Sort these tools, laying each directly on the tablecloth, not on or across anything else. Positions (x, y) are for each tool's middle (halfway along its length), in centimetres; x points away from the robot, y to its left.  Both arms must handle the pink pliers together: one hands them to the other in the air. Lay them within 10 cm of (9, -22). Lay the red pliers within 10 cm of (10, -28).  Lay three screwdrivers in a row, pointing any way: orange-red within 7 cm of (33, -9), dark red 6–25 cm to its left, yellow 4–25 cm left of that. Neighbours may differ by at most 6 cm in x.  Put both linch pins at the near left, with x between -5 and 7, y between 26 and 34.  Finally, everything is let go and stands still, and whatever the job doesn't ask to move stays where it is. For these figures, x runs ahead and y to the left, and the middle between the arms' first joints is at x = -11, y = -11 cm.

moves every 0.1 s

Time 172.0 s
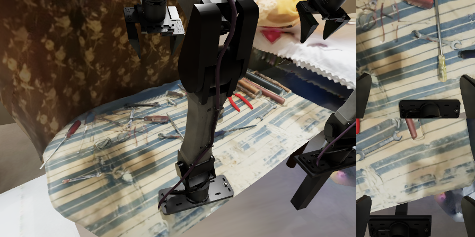C539 R616559431489589545596498528087 L484558394489587548597499524087

R486501505502500501500 L493503508502500501500
R472502510503500501500 L486505516505499501500
R461503514505501502500 L482507522506500502500
R457503517506502502500 L479507526508500502500
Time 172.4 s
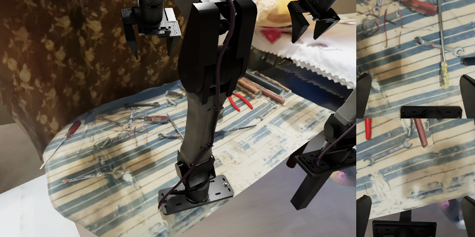C539 R607560433486587546595499531087 L481559397487586550597500526087

R471503516505505502500 L484504523507501501500
R471503518505506502500 L485504523507501501500
R468503519506506502500 L484503524508502501500
R473502515505504501500 L488503520506502501500
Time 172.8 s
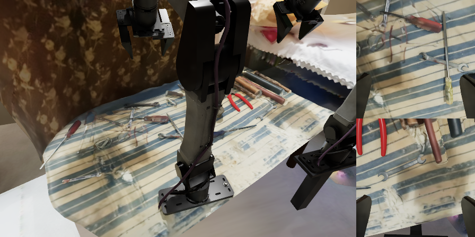C539 R597561437485585550595499531087 L476561402485583554596500527087

R471503516505504501500 L487504521506502501500
R470502517505505501500 L487504522507502501500
R463502519506505502500 L485505523508502501500
R460500520507504503500 L484505523508501501500
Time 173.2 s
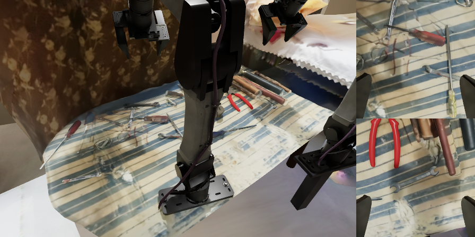C539 R586565440485585551595498531087 L473563407484580557596500527087

R463495521509505503500 L484504524508502501500
R464491521510505504500 L485503523508502501500
R465490521510505504500 L486503522507502501500
R466491520510505504500 L487503520506502501500
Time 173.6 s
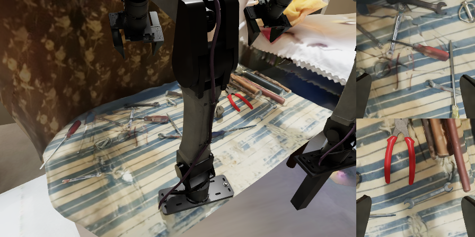C539 R575566445484582555595498530087 L469564412483577561596500527087

R468492519509505503500 L491501516505502500500
R469492518509504503500 L494501511504502500500
R470491518508504504500 L497500508503502500500
R472491517508504504500 L498500506503502500500
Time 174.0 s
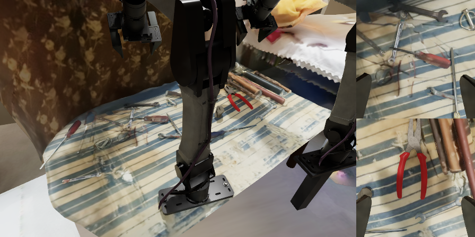C539 R566567448483579559595498530087 L467565414482576563596500527087

R473491516508504504500 L499500505502502500500
R475491514507504503500 L499500505
R481491512506503503500 L499499504
R484491511506503503500 L499499503
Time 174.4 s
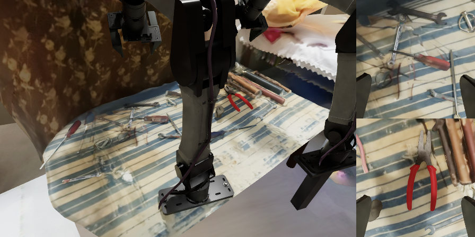C539 R559567451483577562596498529087 L467565415483575564597500526087

R486492509506503502500 L499500502
R485491509506503502500
R486491509505503503500
R488492508505503503500
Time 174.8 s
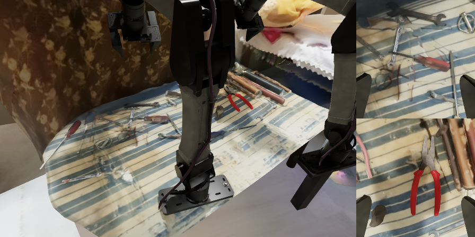C539 R556567452483576563596498529087 L467565415484575564597499525087

R489492508505503503500
R487492508505502502500
R487493508505502502500
R489492507504502502500
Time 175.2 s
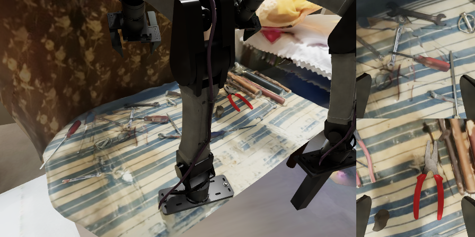C539 R554568454482575564596498529087 L467565415484575564597499525087

R493492506504503502500
R495491505504503502500
R496493504503502502500
R496493503503502502500
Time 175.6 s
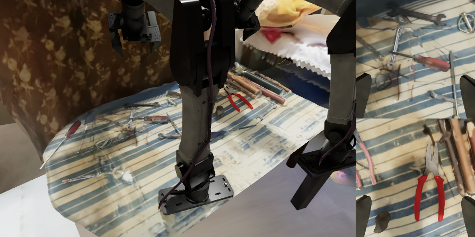C539 R554567454483574565596498528087 L467565415484575564597499525087

R496493503503502502500
R496493503503502501500
R496494503503501501500
R498498502
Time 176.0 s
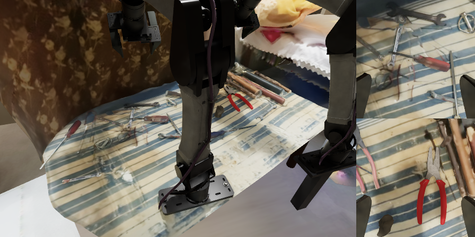C539 R552565455482572567596499527087 L467565415484575564597499525087

hold
R501502500
R501503500
R501503499
R501503499
R501503499
R501503499
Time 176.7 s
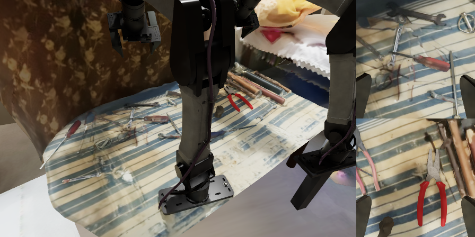C539 R552565455483572568596499526087 L467565415484575564597499525087

R501502499
hold
hold
hold
R503513497496500499500 L502508499498494496500
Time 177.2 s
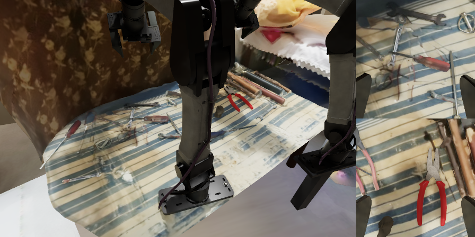C539 R552566455483572567596498526087 L467565415484575564597499526087

R504525495493501499500 L505517498495487492500
R506536492490501498500 L507525496493482489500
R506536491489501500500 L509532494491478487500
R504532491490501502500 L512537493489476486500
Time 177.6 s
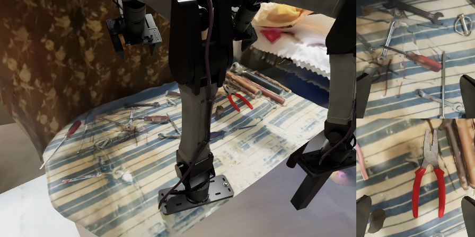C539 R554580452489580559596494526087 L467569416481578560592492539087

R504529492490501503500 L513539492489475487500
R504526493491502503493 L512540490488474487500
R504525493491502503493 L512540488488473488500
R503526493491502503486 L511539488489473489493
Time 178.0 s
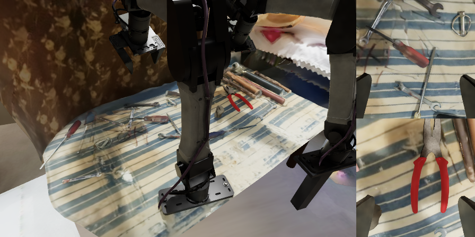C539 R556591450491585551597495525079 L470578415478584549579486559086

R504528493490502503490 L512539488488472490493
R503529493490502502483 L512538487488472491489
R503530494490501502489 L512538488488472492493
R502531494490501501484 L512539485488471493489
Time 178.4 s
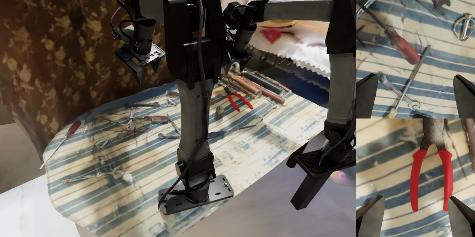C539 R558599448492589545597496524059 L472587415475589537562485577073

R502533494489501501490 L512539484488471494493
R502532494489502500483 L512538484488471495489
R502531494489502500489 L512538484488471496493
R502528494490502501491 L511538483488470497489
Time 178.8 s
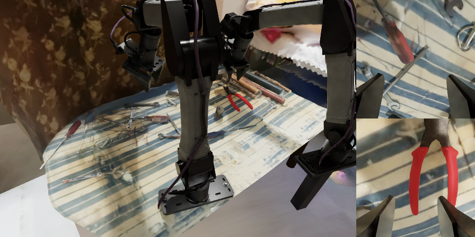C539 R559607447494592539597496523041 L475596415472593525539487591060

R502528494490502501500 L511538482488470498493
R502526495492501501500 L510536481488471499491
R501525496494501501500 L509535481489471500495
R501523496495501501500 L508534480489473501500
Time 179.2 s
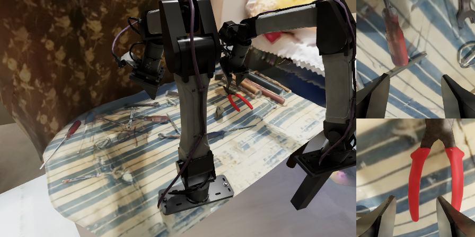C539 R559614446495594535597496523039 L477605414470594513514491599051

R500521497496501502500 L507532480489476502500
R499516498496501502500 L505524481489483502500
R500511498496501502500 L504521481490489502500
R500507498496501502500 L504519480491493502500
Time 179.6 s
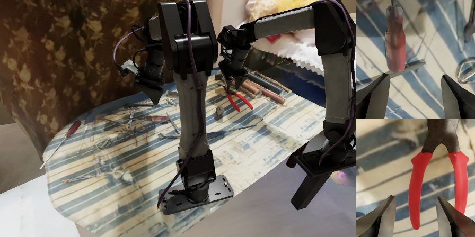C539 R559617446495593536597497523039 L478610414468595506499493600050

R501507497496501501500 L504519480491496501500
R502507496495501501500 L504518483492498501500
R502507495495501501500 L503516486493498502500
R503506495495501500500 L503517487494499502500
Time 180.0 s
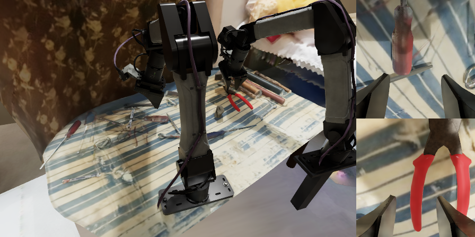C539 R559618446494594535598498522039 L478613412469595503497496600050

R502504496496500500500 L502518487494499502500
R502502496 L502517487494499502500
R502500497 L502514488494499502500
R502499498 L502512488494499502500
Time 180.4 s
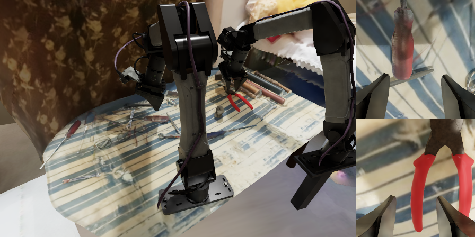C539 R559619446493594533598500522039 L478615412469595503497495600050

R502499498 L503510487493499502500
R501499499 L503510486493499502500
L503510486493499502500
L503510486493499502500
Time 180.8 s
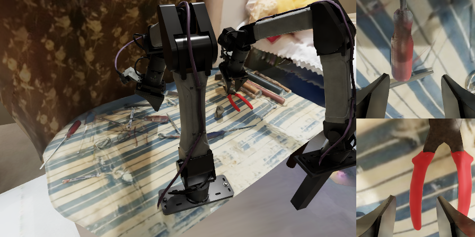C539 R559619445494595532598499522039 L478616412468595503496496600050

L503508488494499501500
L501505491496500501500
L501502493497500500500
R499498501 L501500494
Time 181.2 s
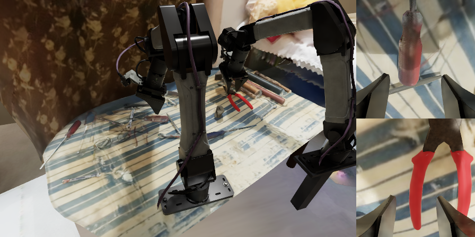C539 R559619445494595532598499522039 L478618410466594499496499600050

R499498501 L501499496
L501499496
L501499497
L501499498
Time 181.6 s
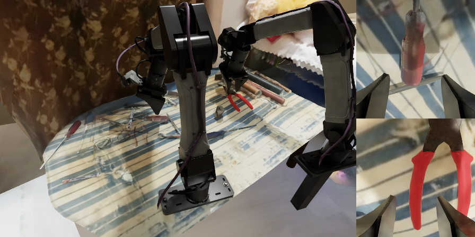C539 R559619445494595532598499522039 L479618409467594498496500600050

hold
hold
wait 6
R502509498500506500500 L500509501500502500500
R503517497500510500500 L501516500500503500500
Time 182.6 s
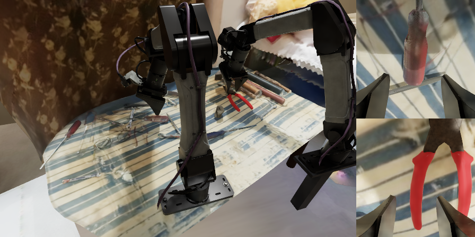C539 R559619445494595532598500521039 L479619408467594497496502600050

R504519497500511500500 L501518501501504500500
R504523497500509499500 L499518505502504501500
R503522500502508499500 L498516510504503501500
R502522502502506499500 L498515511504502501500
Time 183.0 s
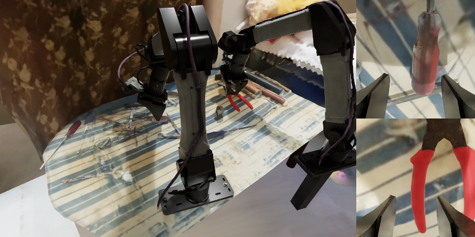C539 R560623444495595530599501514039 L480623406467594496498503600050

R503522502502506498500 L498515510504502501500
R503520503502505498500 L498514510503502501500
R503519503502504498500 L498514509503502500500
R504519502502503498500 L498514509
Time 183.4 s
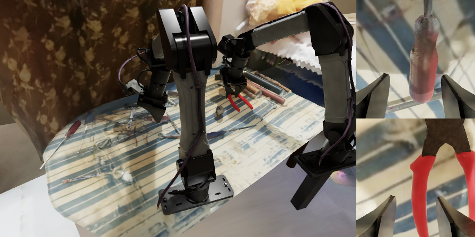C539 R559626444495595531599501512039 L479626407467594497499502600050

R504520502502503498500 L499515508
R505518501502503497500 L499514508
R504515502502503497500 L499511508
R504512501502503497500 L499508508
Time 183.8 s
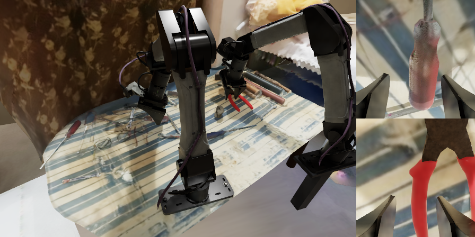C539 R559628444495595531599501512039 L479628407467594498499502600050

R505511501502503498500 L499506508
R505511501502503498500 L500506507
R505511501502503498500 L500505506
R504508501502502498500 L501504504
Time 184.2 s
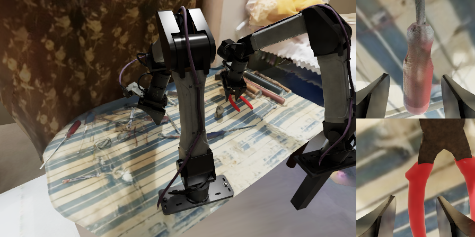C539 R560630444497595531599500510039 L479629408467594499500501600050

R502504502502501499461 L501502503501500500460
R501502501501501499461 L501501501500500500460
R500501500500500499480 L501500500500500500464
R500501500500500499484 L501500500500500500474
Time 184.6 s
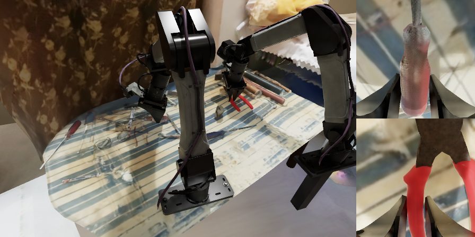C539 R561630445498595532600499509017 L479630409467594500500500600027

R500501500500500499484 L501500500500500500474
R500501500500500499484 L501500500500500500474
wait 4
R500494500
R500486500
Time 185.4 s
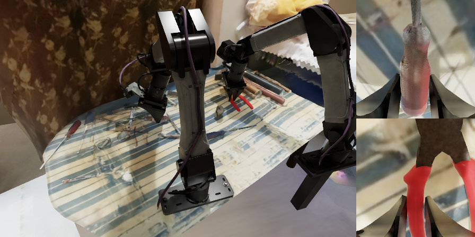C539 R560630445498594533600498509017 L479630409467594500500500600027

R500476500
R499466500
R503456499499494501490 L500492500
R505449498499488501490 L500485500
